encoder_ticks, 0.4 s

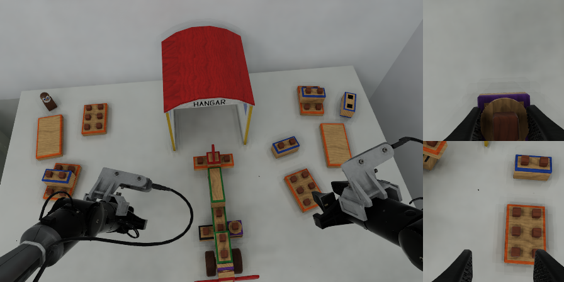R joints 17 52 -36 1 38 -1, 235 -206 187, 61 21 -77, 33 -94 0, 42. L joints -18 88 -37 1 23 2, 279 209 56, 30 -8 -95, -32 -95 -3, 30. Camera 31 36 772, 50 -6 -86, -11 -99 0
2247,2639,1633,2056,2485,2034,42,1840,3047,1628,2060,2315,2071,30

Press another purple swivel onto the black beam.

2247,2639,1633,2056,2485,2034,43,1769,3071,1541,1989,2416,2274,0
